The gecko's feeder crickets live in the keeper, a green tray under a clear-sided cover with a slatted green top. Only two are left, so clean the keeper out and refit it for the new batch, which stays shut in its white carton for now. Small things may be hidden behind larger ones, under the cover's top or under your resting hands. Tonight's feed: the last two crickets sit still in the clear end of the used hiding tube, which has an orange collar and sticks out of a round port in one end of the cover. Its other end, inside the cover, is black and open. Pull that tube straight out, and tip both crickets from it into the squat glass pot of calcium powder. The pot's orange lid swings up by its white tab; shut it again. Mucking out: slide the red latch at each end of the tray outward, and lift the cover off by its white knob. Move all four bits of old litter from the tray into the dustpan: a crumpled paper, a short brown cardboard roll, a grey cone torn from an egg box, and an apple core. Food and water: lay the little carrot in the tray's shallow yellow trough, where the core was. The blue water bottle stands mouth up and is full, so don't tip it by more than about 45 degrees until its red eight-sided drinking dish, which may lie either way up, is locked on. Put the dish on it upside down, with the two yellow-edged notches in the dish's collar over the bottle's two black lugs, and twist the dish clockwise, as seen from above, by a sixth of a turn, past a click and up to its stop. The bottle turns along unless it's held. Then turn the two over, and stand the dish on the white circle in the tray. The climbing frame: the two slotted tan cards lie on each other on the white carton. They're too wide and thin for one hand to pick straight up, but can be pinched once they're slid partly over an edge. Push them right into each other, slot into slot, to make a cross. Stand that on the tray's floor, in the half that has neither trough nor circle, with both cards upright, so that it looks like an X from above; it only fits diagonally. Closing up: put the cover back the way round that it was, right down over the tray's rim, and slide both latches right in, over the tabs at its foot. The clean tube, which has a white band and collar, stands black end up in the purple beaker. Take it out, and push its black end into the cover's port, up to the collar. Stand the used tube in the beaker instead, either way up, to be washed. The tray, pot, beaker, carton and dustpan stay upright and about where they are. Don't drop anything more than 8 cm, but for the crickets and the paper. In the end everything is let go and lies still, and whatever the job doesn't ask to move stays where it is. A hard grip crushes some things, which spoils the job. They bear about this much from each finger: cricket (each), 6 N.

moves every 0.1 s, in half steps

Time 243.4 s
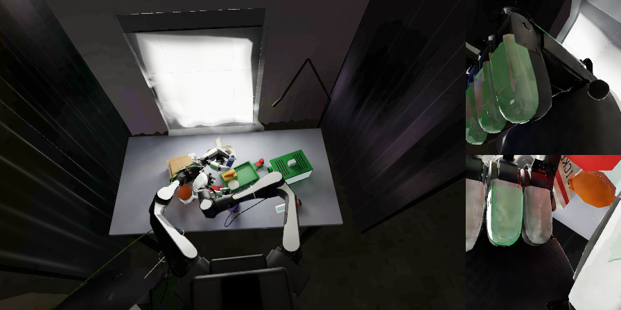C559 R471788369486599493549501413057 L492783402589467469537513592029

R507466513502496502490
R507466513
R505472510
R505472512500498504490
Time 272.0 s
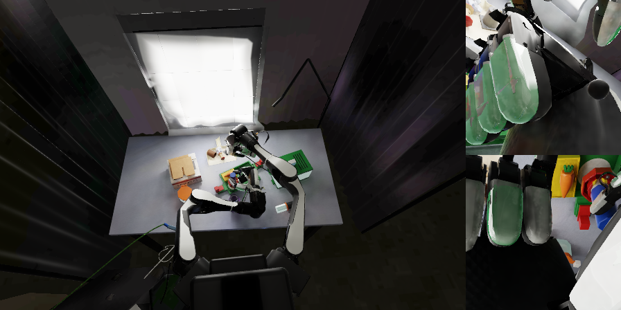C559 R517781417544571445562432461070 L496790389422554533538499592029

L500512500506488506490
L504522498504492504490
L508528497
L506520496
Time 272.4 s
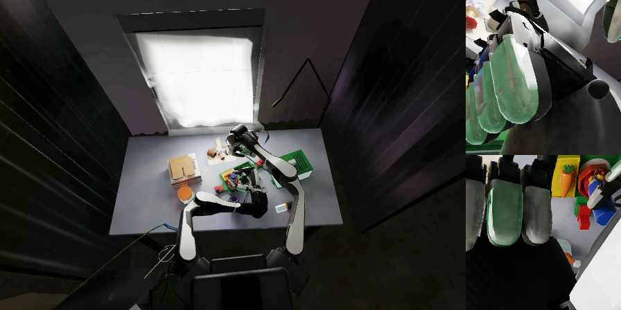C559 R517781417544571445562432461070 L496793389420551530534498594029

L502518498
L500516500
L500518500
L500514498
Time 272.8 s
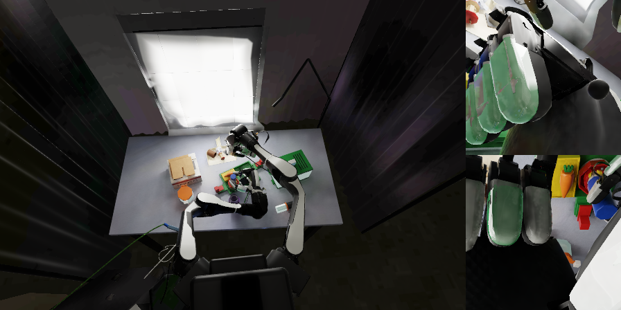C559 R517781417544571445562432461070 L497796389420551530534498594029

L500512498
L500510500
L500512500
L498512500
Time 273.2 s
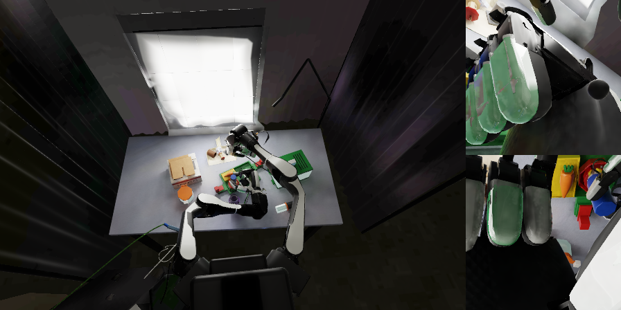C559 R517781417544571445562432461071 L497798389420551531534498594029

L498508500498512500490
L496506500498524500490
L494504500498518500530
L484506499498506502530
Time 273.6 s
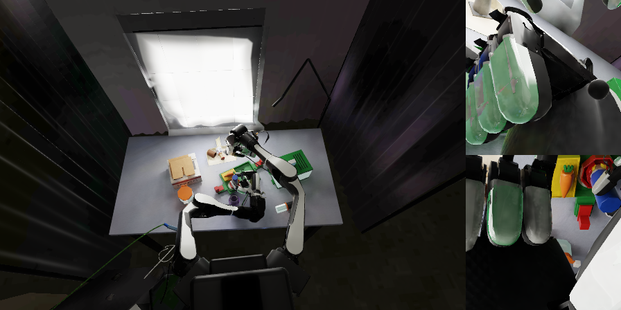C559 R517781417544571445562432461071 L498797389424551540545497589034

L484506501498498502525
L490506499498498500515
L494506498498500500510
L494506500498500500507
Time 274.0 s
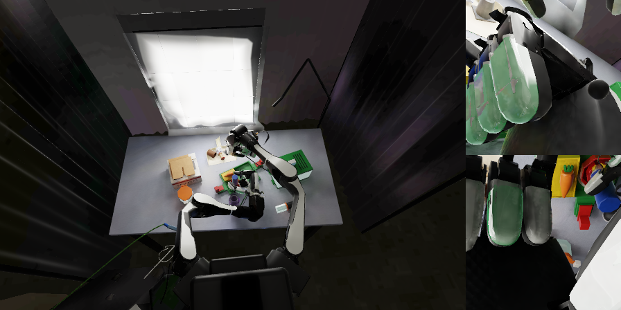C559 R517781417544571445562432461071 L497797389423551540544497590049

L496506500498500500506
L498504500498500500505
L500502500500500500505
hold
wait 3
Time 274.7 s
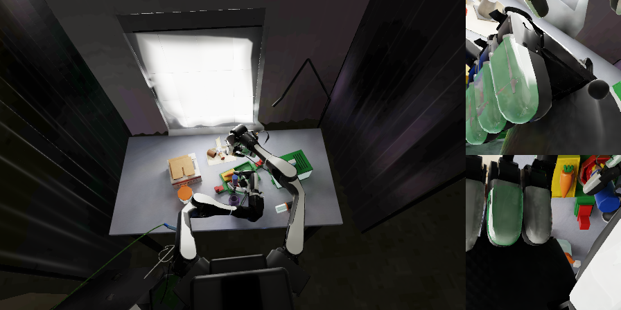C559 R517781417544571445562432461071 L497798389423551539544497590050

L506498500500500500484
L510498503500500500484
L508498503500500500478
L508498501500500498485
